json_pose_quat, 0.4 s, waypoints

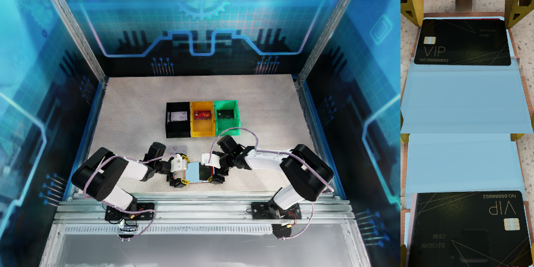R 176 -34 23, 0 63 -78, 100 1 0, 84. L 169 67 20, 2 -85 -52, -100 -2 0, 88. Camera -166 0 942, 50 1 -86, 0 -100 -1
{"right": {"position": [0.176, -0.034, 0.023], "rotation": [0.235, -0.665, -0.669, -0.234], "gripper": 0.084}, "left": {"position": [0.169, 0.067, 0.020], "rotation": [0.343, 0.624, -0.609, 0.351], "gripper": 0.088}}

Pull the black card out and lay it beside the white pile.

{"right": {"position": [0.176, -0.042, 0.025], "rotation": [0.243, -0.662, -0.667, -0.241], "gripper": 0.080}, "left": {"position": [0.164, 0.072, 0.012], "rotation": [0.342, 0.642, -0.602, 0.329], "gripper": 0.089}}
